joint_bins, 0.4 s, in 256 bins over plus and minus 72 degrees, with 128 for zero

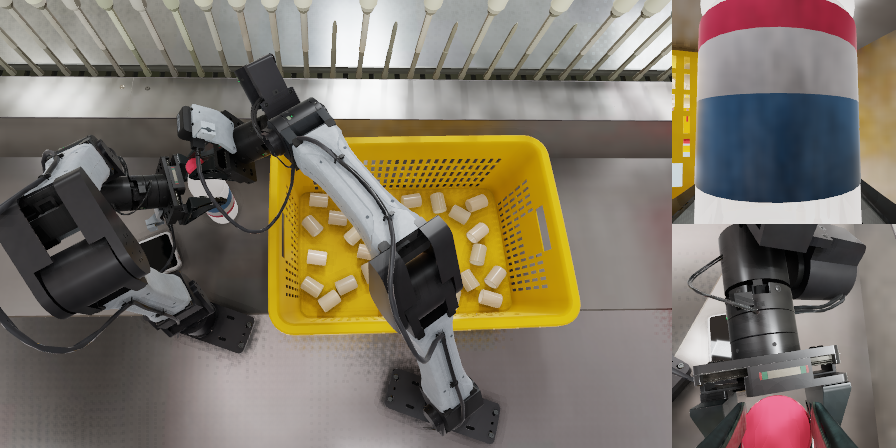R joints 53 129 118 -40 -55 -46, 219 283 213, -43 78 -46, 87 49 0, 32. L joints 50 89 45 -66 58 -68, 224 280 118, 54 -68 -49, 78 63 -1, 60. Camera -1 -7 830, 31 7 -95, 32 -95 3

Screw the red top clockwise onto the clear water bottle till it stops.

128 119 107 151 135 143 63 128 128 128 128 128 128 126
